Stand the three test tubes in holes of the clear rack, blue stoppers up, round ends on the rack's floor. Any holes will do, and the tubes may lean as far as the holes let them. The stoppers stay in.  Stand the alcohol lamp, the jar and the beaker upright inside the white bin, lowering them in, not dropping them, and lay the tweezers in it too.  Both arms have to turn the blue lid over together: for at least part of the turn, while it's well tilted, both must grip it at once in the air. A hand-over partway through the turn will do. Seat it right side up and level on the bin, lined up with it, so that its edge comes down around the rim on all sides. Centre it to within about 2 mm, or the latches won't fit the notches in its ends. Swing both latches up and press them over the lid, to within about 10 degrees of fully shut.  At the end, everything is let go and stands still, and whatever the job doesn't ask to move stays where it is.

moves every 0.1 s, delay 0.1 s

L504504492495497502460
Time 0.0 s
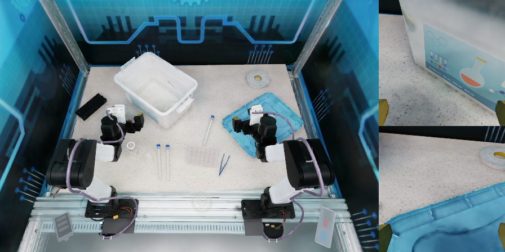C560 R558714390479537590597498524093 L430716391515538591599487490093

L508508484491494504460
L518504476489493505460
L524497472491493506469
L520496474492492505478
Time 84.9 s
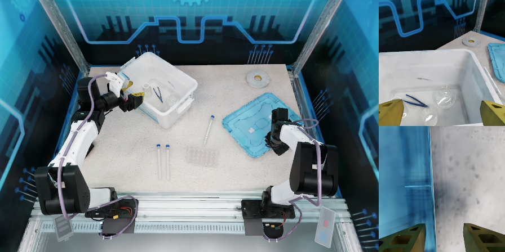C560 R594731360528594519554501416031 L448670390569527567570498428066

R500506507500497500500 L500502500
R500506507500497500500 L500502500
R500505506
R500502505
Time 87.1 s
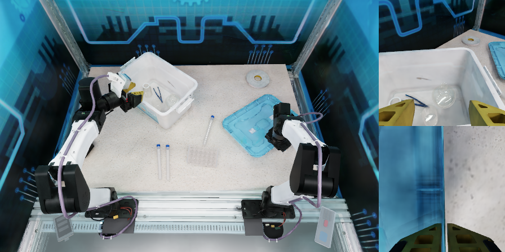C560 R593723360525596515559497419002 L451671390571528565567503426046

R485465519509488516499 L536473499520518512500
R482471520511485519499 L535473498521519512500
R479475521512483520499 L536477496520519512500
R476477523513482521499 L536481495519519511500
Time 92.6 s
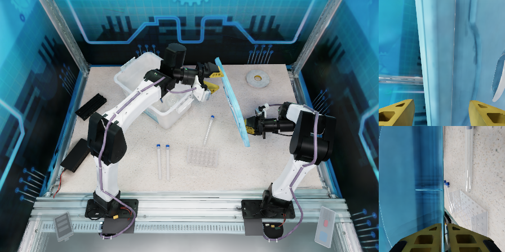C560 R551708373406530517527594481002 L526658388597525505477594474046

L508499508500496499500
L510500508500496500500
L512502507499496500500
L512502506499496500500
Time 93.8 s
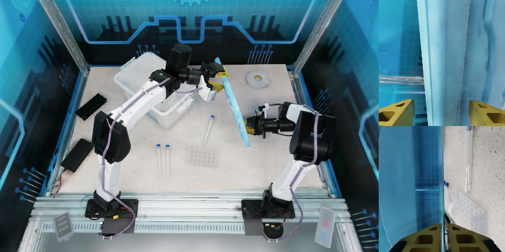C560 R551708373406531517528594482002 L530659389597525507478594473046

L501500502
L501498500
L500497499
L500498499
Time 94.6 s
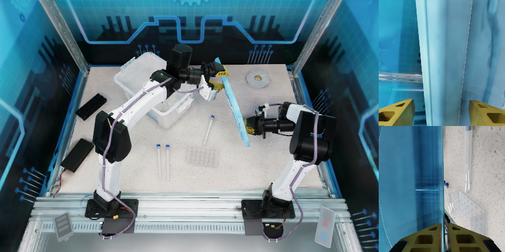C560 R551708373406530517527594482002 L530659390596525508478594473031

L500499499500500500482
L500498499500500500483
L500498499500500500483
L500498499500500500483
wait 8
R500500499500499500529
R500500499500499500529
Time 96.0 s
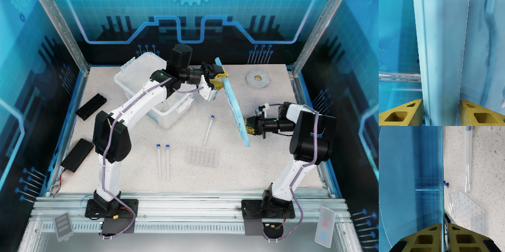C560 R551708373406531517527594482010 L530659390596526508478594473029

R500500499500500500520
hold
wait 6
R509494494498499500500
R518488488497498499500
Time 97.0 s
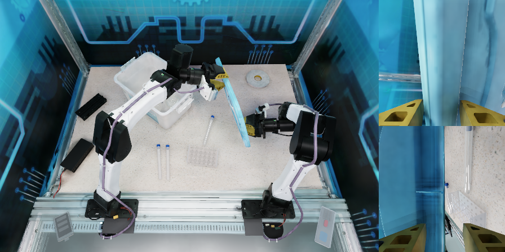C560 R551708373406530517528595483030 L530659389596526508477593472029

R529483488497498499500 L493492504493496499490
R537484488496498498500 L487485508486492498490
R536492488495498493500 L483474508480489496490
R533501487492497489500 L478464509477486495490
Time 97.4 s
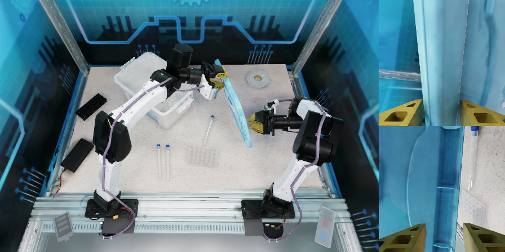C560 R561699373407532520530595487030 L529658390596526509480590462029

R528508489492497483500 L475462508476484495490
R527510492493498478500 L474460505476484494490
R524510494495499474500 L473459501477484493490
R524508498497501472500 L473459500478484492490
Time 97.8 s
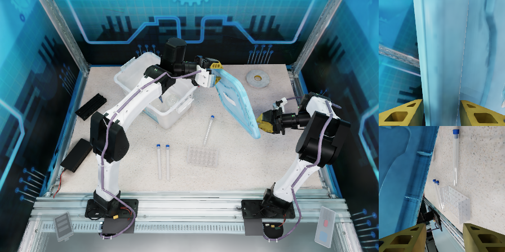C560 R567700371413547516544588483030 L524652394595525517490578438029

R526507503500503470500 L473461501478483492490
R529509507500504470500 L473464502478483492490
R531510508500505470500 L472468502477483492490
R531510509500505469500 L472471503477483492490
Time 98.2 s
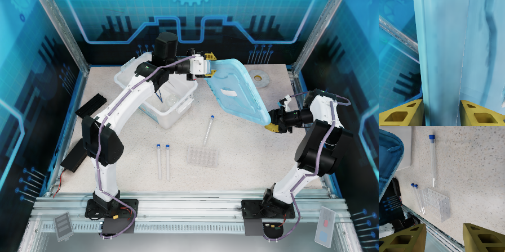C560 R573699371428567519564574482030 L518645396594524525505563422029

R531510508500504468500 L471472502477483492490
R532509508501504468500 L470474502478483492490
R534509509502504468500 L470475501479483492490
R535510510502505467500 L469477500479483492490
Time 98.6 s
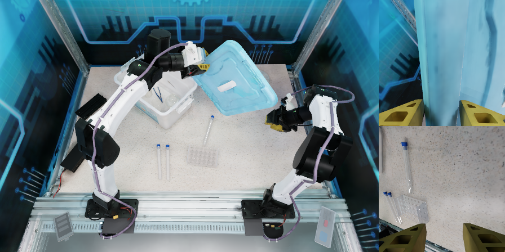C560 R578701370447583519581556481030 L512642398591526534521542412029

R536511511502506467500 L469480500479483492490
R537512511503506467500 L469484500479483493490
R538514510503507467500 L469489500478482493490
R538515509503508467500 L468494500478482494490
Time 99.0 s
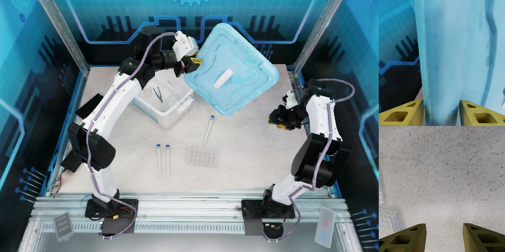C560 R583702371471593522592533481030 L504640400586529541536521409029

R537514509502508467500 L468497499478482494490
R537512510503508468500 L467501498479482494490
R531509510503507475500 L467506498479482494490
R526506509503507482500 L467511498478482494490
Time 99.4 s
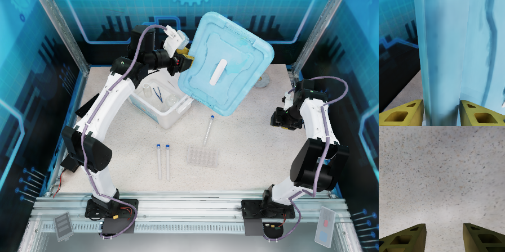C560 R588705371494597522597511479030 L497641401581534548551500414029

R521504509504506488500 L467515498478481494490
R517503509504505491500 L467517498478481495490
R515503508503504492500 L467519497478481495490
R514503507503504492500 L467518496480481494490
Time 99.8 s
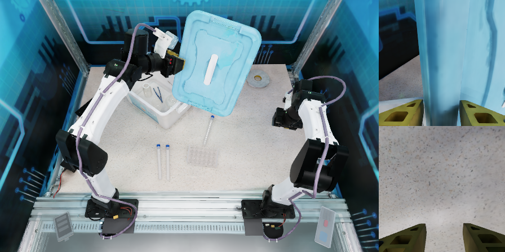C560 R590705372499597523597506477030 L488646401574542553564479426029

R512503506502503494500 L466520495480480494490
R509502505502502495500 L466520495480480494490
R505500504501501497500 L467517496481480494490
R503501502 L467516495482480494490
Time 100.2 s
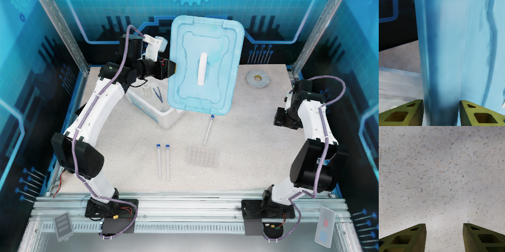C560 R593706374505597525597501475030 L480654402566550556575462446029

L467517494481480495490
L467518493481480495490
R499501499 L468518493482480494490
L468520493482480494490
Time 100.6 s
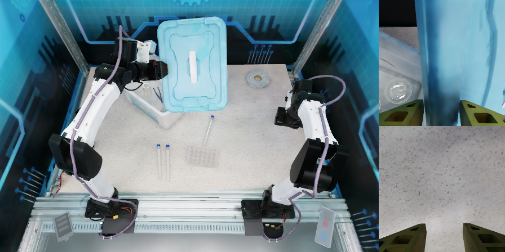C560 R594705374506597525597500474030 L471660402558558557581449470029

L468520493481480494490
L469519493482481494490
L471518493482481495490
L472520494482481495490
